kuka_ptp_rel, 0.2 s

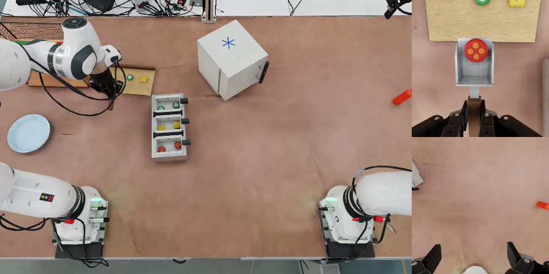R joints 1 -12 -2 -99 0 85 -5, 474 -533 502, -4 0 -100, 7 -100 0, 89. L joints -12 0 -3 -141 0 134 -10, 428 420 137, -12 2 -99, -8 -100 -1, 19. Camera -90 27 1044, 34 0 -94, 0 -100 0

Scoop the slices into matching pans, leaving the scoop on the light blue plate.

L: PTP_REL {A1 -1.47, A2 -2.47, A3 -1.61, A4 -2.74, A5 -1.19, A6 -0.03, A7 -2.87}
L: GRIP(0.0)
